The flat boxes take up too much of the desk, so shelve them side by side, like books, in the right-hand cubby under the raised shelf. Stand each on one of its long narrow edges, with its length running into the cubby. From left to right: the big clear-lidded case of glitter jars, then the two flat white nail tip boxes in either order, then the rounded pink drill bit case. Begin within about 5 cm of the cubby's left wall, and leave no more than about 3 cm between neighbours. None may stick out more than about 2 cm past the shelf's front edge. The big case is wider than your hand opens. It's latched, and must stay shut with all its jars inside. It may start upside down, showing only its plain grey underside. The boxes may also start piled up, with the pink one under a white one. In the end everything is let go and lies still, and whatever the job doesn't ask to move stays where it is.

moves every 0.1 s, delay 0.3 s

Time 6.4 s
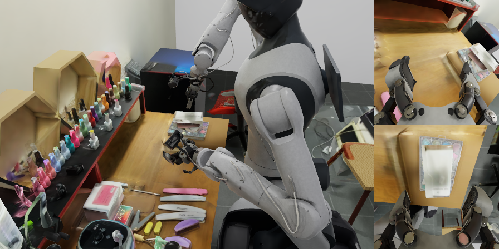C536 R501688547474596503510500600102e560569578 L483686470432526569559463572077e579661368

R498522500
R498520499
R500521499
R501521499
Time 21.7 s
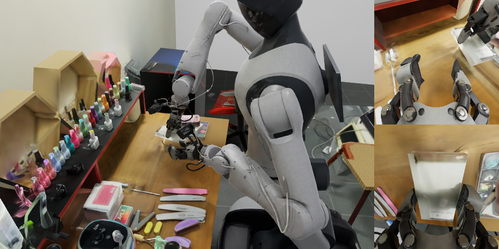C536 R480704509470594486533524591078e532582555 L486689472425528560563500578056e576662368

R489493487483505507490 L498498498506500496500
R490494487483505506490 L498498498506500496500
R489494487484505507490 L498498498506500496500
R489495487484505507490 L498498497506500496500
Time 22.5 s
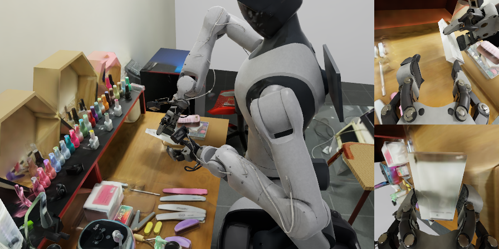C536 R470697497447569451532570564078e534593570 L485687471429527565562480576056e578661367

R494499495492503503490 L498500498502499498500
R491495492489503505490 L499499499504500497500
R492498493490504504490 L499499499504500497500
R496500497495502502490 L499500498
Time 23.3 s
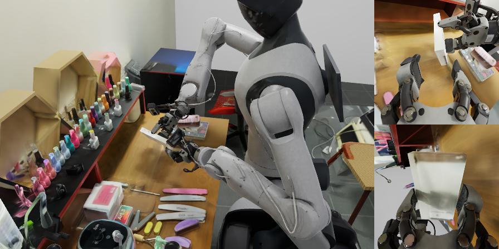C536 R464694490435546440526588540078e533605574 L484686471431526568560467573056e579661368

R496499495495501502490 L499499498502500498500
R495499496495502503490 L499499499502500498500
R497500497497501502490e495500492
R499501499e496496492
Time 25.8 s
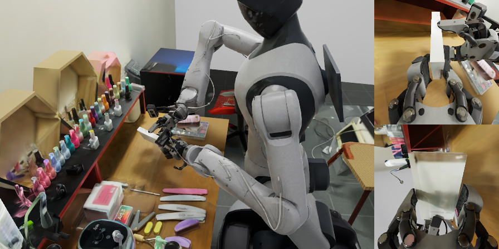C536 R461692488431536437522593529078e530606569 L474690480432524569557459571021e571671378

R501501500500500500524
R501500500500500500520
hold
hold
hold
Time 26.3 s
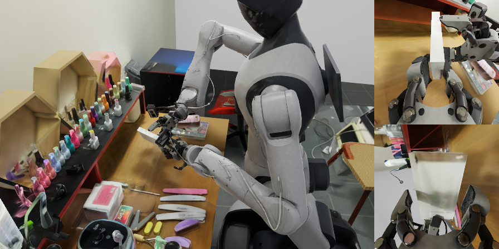C536 R461692488431536437522593529100e530606569 L474690480432525569557459571021e571671378

hold
R510495510 L493506495497498501490
R520490520501500499500 L485512491495495502490
R522488525 L482515490495494502490
R521489527505498499509 L486514495493491503490
R521492529510496498509 L488514498491489504490
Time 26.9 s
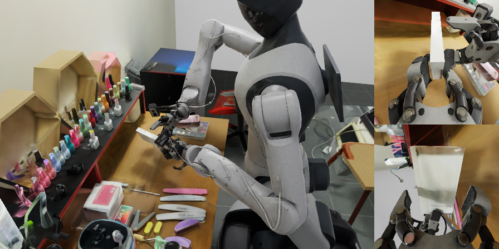C536 R466691491432537437523593530100e533602572 L471692478429526566555462574021e571672379

R515493524509497499506 L494511503494493503490
R512494522511495498500 L491513502493491503490
R513498524515493497500 L487516500490487504490
R511495526516493498500 L488517503490487504490
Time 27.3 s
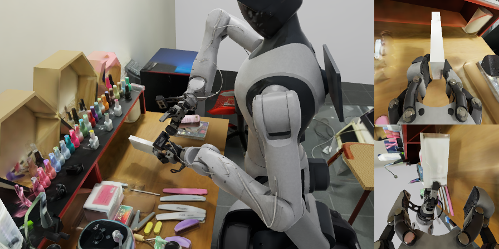C536 R474688501435545438523589540108e539593577 L466697477420528553547473584021e570675385

R512497525516493497500 L488517503489488504490
R512497524516493497500 L488517503489488504490
R512497524516492497500 L488517503489487505490
R512498524516492497500 L493511503494493502490
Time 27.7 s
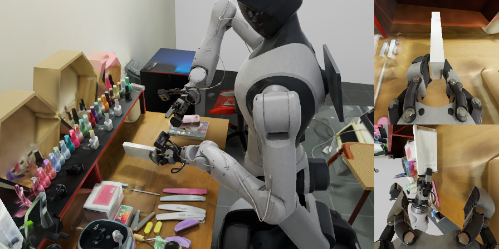C536 R480688511445562444523576561108e545582576 L460703476410529532530490595021e568679394

R512498524516493498500 L499505504
R513498524516492497500 Le510501509
R513498524517492497500 Le512501511
R511498525517492497500 L500503498
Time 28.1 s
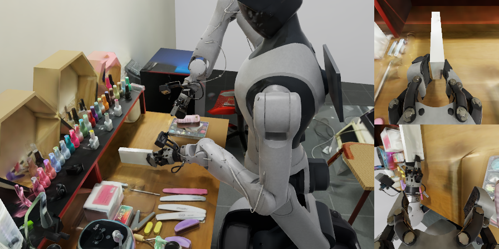C536 R486688521454576454518559579108e550572572 L457707477406528519520500598021e566682403

R513498524516492497500 L500502498
R513498525516493497500 L500502499
R514499524517493497500 L500502499
R507499514510495498500 L500502499e507500506
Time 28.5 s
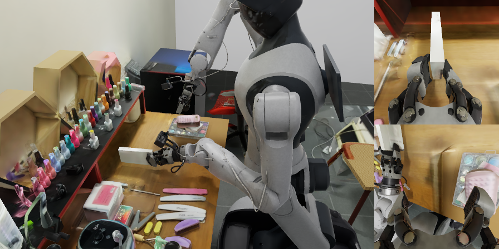C536 R491688531463587469510537592108e553564565 L457707477406528519520500598021e569682405

R507499511508496498500e503495494 L500502499e508500507
R508500515510495498500e503495493 L501503498
R508499514510495498500 L501503498
R504500508506498499500 L500502499
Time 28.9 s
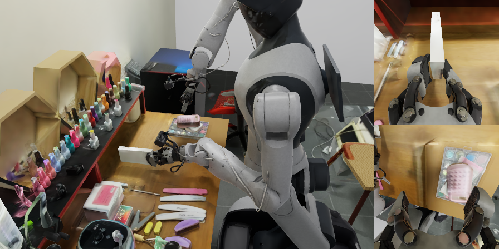C536 R496687538468593482504520598108e555559559 L457707477406528519520500598021e569682405

R504500506505498499500 L500502499
R505500507505497498500 L500502499
R504500508505498499500 L500502499
R503500507504498499500 L500502499
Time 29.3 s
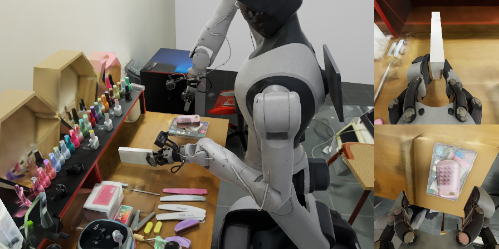C536 R498687542471595490500510599108e555558556 L457707477406528519520500598021e570682406

R504500506504498499500 L500502499
R503499506504498499500 L500502499e505500505
R503500506504498499500 Le505500505
R503500505503499499500 L501502499
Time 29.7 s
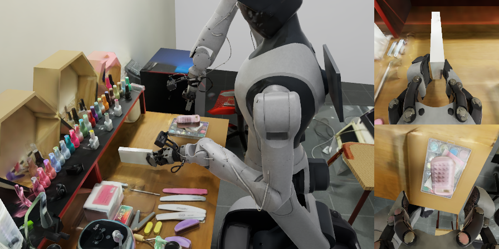C536 R500687545473596495497504600108e556557554 L457707477406528519520500598021e571682406

R502500502
hold
hold
hold
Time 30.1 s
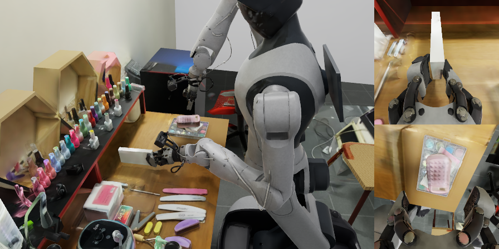C536 R501687547474596498495500600108e556556552 L457708477406528519520500598021e572682407

hold
R497507500500500500486 L485500501
R495514500500500500486 L470501503
R494518500500500500491 L462499503500499501490
R494518499 L462499504
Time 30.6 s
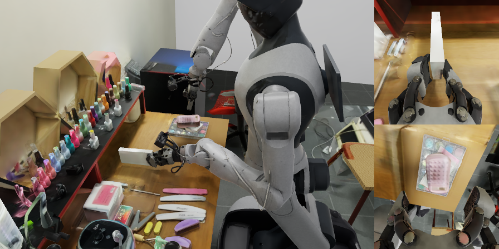C536 R500688547474596498495500600104e554557552 L456708477406529519520500598021e569682409

R494518499 L462499504
R494518499 L462498503
R494518500 L463499504
R494519499 L462499504500500501490
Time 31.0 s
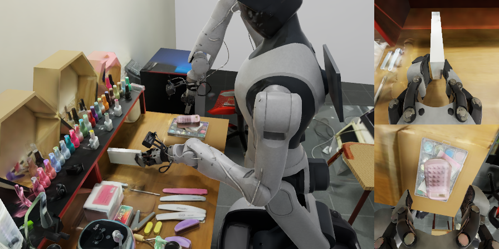C536 R498694547473596499495500600095e549562553 L441709479406528519520500598021e559683414

R494519499501499500500 L463499504
R496517499 L467499503
R497516499 L471499504
R498515500 L475499504
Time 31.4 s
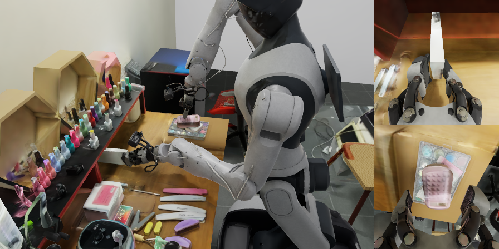C536 R495701547473596499495499600095e543567553 L426710480406528519520500598021e548681419

R499514500 L476500504
R500513500 L485502503
R501513500 L494503501
R501513501 L499504500
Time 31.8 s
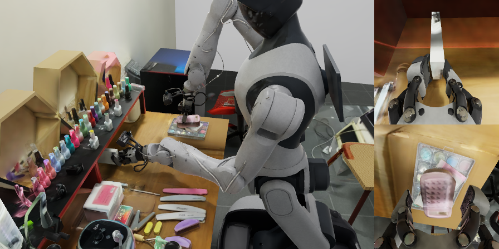C536 R494707547473596499494499600095e539571553 L416711482406528519520500598021e541679423

R500513501 L499504500
R500508501500500499460 L499502500500500501514
R500503500500500500460 L499500501500500500509
R500500500500500500460 L499499501500500500507
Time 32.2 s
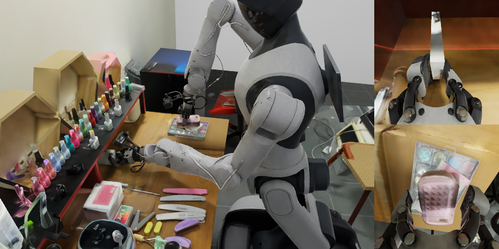C536 R494712547473596499494499600095e536575554 L415712482406528519519501598021e538678425

R501501500500500500460
R501501500500500500460
R500501500500500500460
R499486498499501500490 L506499499
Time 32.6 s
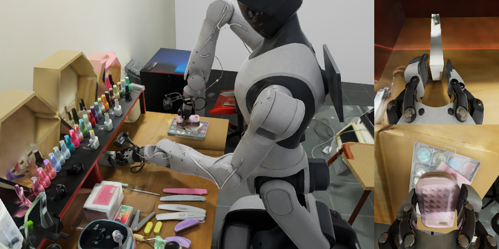C536 R494712547474596499494499600076e536575554 L415713482406527519520501598029e538678425

R498471496497501500490 L513500498
R495465495497501502490 L516502497
R489473487492505504490 L519502496
R485482477486508505490e512497521 L522500496
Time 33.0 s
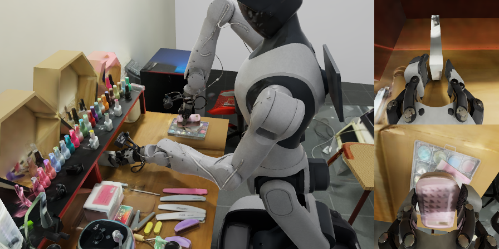C536 R494707546474597498495501600076e538573554 L417712482405527519519500598029e540679424

R482490473484509505490e506506525 L528498495
R481494473484509505490 L533495494
R482497473484508505490 L535493494
R483497473484509505490 L536492495501502499500
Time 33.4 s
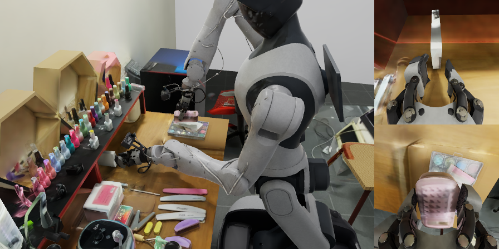C536 R489699539468594486503516599076e543569559 L425711480405527518519501598029e548681420

R483497473484509505490 L535489495503505498537
R483498473484509505490 L534488495504506498537
R483498474484509504490 L533486495506507497524
R483498473484508504490 L533486497507509497506
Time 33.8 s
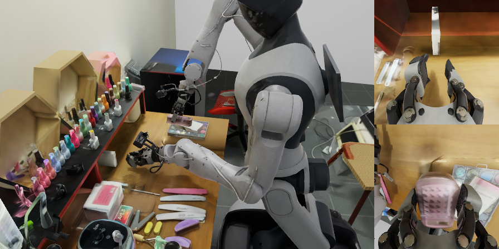C536 R482697527458586470513538592076e543574566 L439708478406528522522499597041e558682412

R482498474484509505490 L530484495507509497500
R483498474484509504490 L530485494506509497500
R484499474484509504490 L529484494506509497500
R483498474484509505490 L530485494507510496500
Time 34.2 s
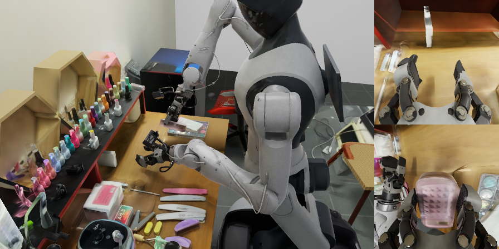C536 R474696516447574458520559578076e540582571 L452702477411529536534488593065e568681401

R485499474484509504490 L529485494507510497500
R484499474484509504490 L529485494506509497500
R485499476485508504490 L527486495506508497500
R488500480488506503490 L523488496505507498500
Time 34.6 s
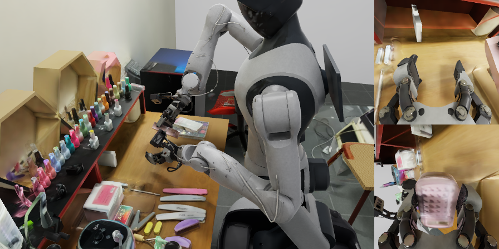C536 R467694505437559450523576560076e537592573 L464695475419528551546477586065e575677391

R491501483490505502490 L518491496503505498500
R495501491494503501490 L510495497502503499500
R496501493496502501490 L509495498502503499500e501493489
R493499492495503502490 L510495498502503499500
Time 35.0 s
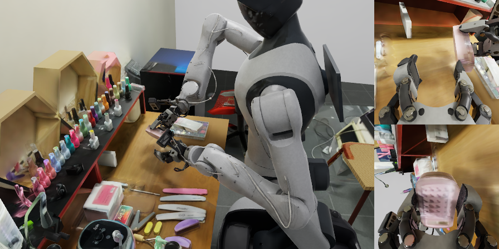C536 R461693497429546447524587543076e533601572 L473690474425527561553469579065e580672383

R494500491495503501490 L509495499502503499500
R496501493496502500490 L508496499501503499500
R496500495497502501490 L507496499501502499500
R496499495497502501490e495501491 L506497499
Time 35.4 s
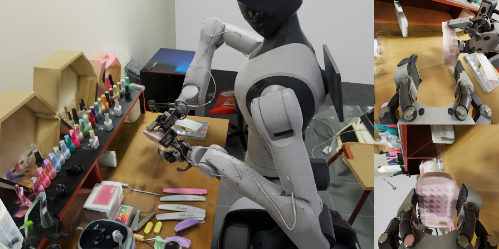C536 R459693494426541447524590537075e532604571 L477688473428526565556466575065e581670379

R497500494497502501490e494499489 L506497499501502499500
R497500495498501501490 L506496499502503499500
R497500497498501501490 L505497499
R498501499 L503499500
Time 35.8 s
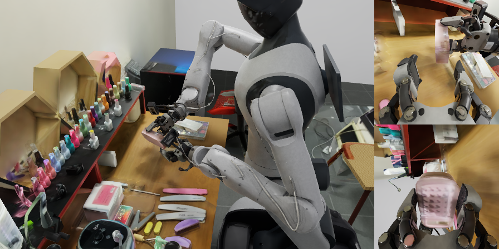C536 R458693492424538447523592532075e530606569 L479687473430526567558464573065e582668378

hold
hold
hold
hold
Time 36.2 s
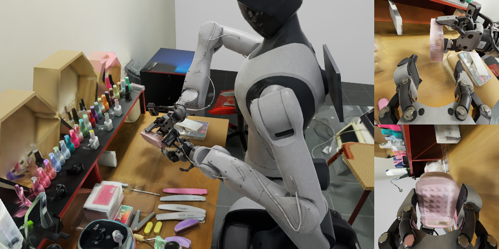C536 R457693491424537447523592530075e529607568 L480686473432525568558463572065e582668377

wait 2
L494503506
L488505513
L484506516
L483506516
Re497493492 L483506516
Re497492491 L483506516
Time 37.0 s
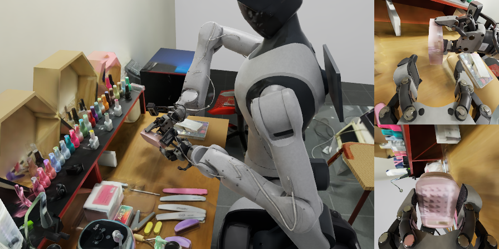C536 R457693491423536447523593530075e529607567 L477688477432525569559463572065e579671380

L490503510501500500460
L496501504501500500460
L499501501500500500460
L500500501500500500466
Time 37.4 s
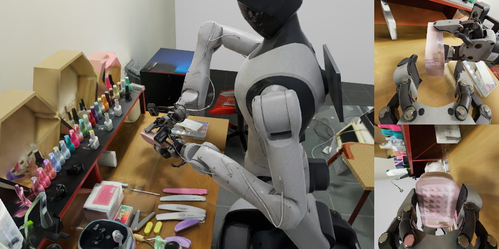C536 R457693491423536447523593530075e528605566 L471690482432525569559463572053e574675385

L500499501500500500468
L500500501500500500468
L500500501500500500468
R500500500500500500520
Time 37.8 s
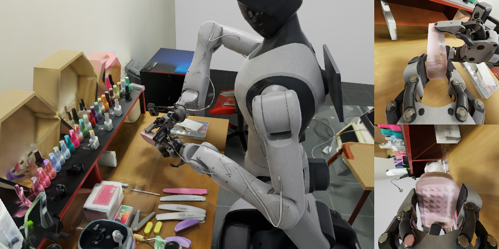C536 R457693491423536447523593530075e528605565 L471690482431525568558463572033e574675386

R500500500500500500520
R500500500500500500517
hold
hold
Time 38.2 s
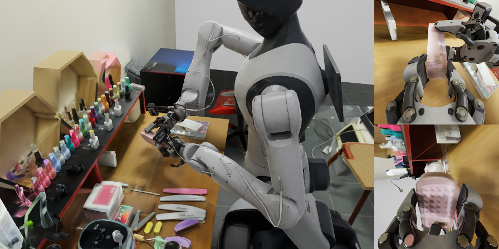C536 R457693491423536447523593530091e528605565 L471690483431525568559463572033e574675386

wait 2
R512495509 L492506498498497501490
R523489517 L483512496496495502490
R526488521501501499500 L481513497496494502490
R525491524505500496516 L484512502494492503490
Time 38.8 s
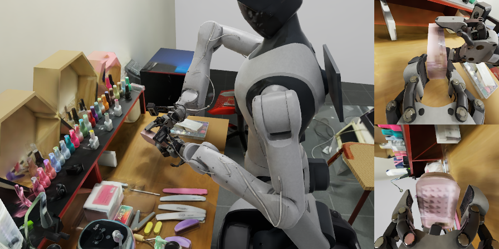C536 R459692491423536446522593530094e530603567 L470691482430526567557465574033e573676387

R526494526509499493516 L488513507493490503490
R519495523508500495509 L492510510495492502490
R517497522510499494500 L490511511493491503490
R519501525513499490500 L486514510491488505490
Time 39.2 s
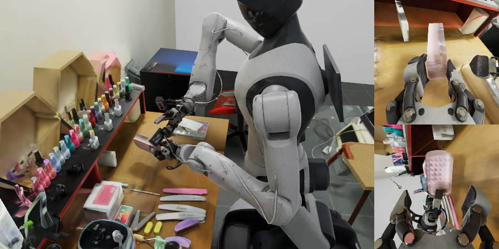C536 R470689501426544449528589537108e535595572 L462697482421528555549474583033e571678393

R518498526514499490500 L487516514491488504490
R517499525514499491500 L487517514490487504490
R517500525514499491500 L486516514490487504490
R518500525515498491500 L487517515491488504490
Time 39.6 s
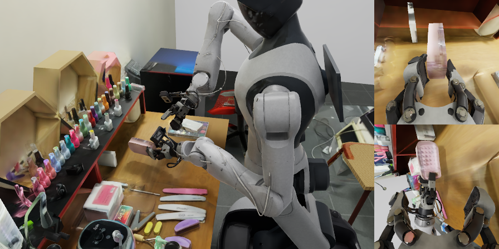C536 R477690510434561457538577552109e541583573 L457702485412529537535487593033e568681404

R518500525515498491500 L492509510495494503490
R518500525514498490500 L498503506
R518501524514498490500
R517501525515498491500
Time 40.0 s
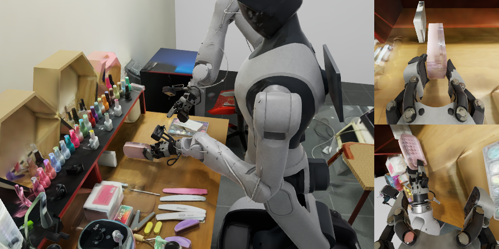C536 R485691521445578471547558567109e547573570 L453708490406528519520500598033e564683416

R518501524515498490500 Le506500505
R518501525515498490500 Le506500506
R516501523514498491500 L501502498
R513501520512499493500e501494490 L501501498
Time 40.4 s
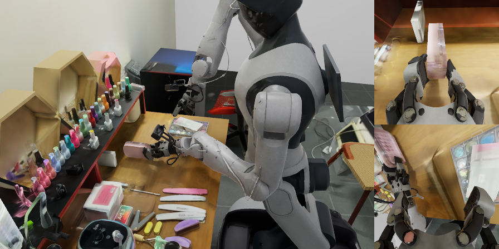C536 R493692531459590487552535578109e550566564 L452708490406527519520501598033e564683418

R509500516509499495500e500496493 L500501499
R505500507504499497500
R504500507504500497500
R505501509505500497500
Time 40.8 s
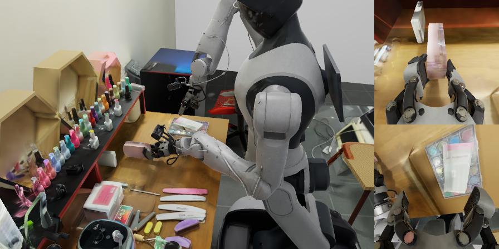C536 R499693539470595502554515583109e551563559 L452708490406527519520501598033e565683419

R505500508505499497500
R505500507504499497500
R503500506504500498500 Le504500504
R503501506503500498500 Le505500505
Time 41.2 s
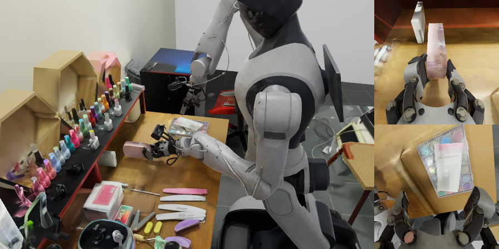C536 R502693542474596508554508584109e550562557 L452708490406527519520501598033e566683419

R503501505503499498500
R504501506503499498500
R503500504
R501500502
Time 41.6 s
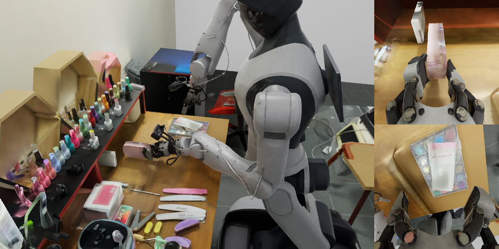C536 R503693544477597512554503584109e550561555 L452708490406527519520501598033e567683420

hold
hold
hold
R498508503501500500488 L485501502
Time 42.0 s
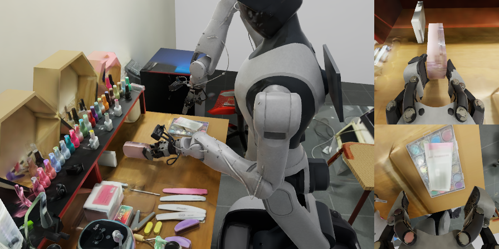C536 R504693545478597513553501585109e549562555 L452708490406527519520501598033e566683421

R495515505501500500488 L471502503
R495520505500499499492 L462499502
R497513504 L475498501
R497513504 L475499502
R495517504 L468502504500499499490
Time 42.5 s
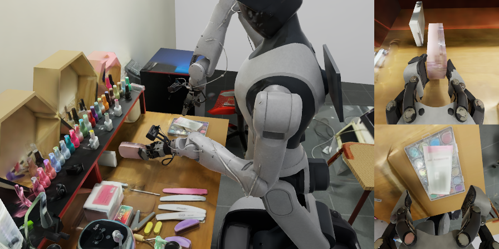C536 R502697546477596514553500585098e546564555 L443710491406528519520501598033e561682423

R495520505501499500500 L461499502
R497513504 L475497502
R497516504 L477499502
R494523505 L471502504
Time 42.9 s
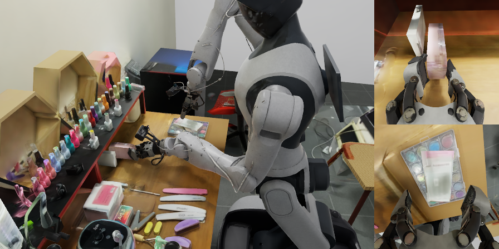C536 R500703548477596514552500585098e542569555 L432710492406528518519501598033e551681428

R497523504 L468499504
R500518502 L472499504
R500515500 L484502503e481492503
R501514500 L492504501e488496499
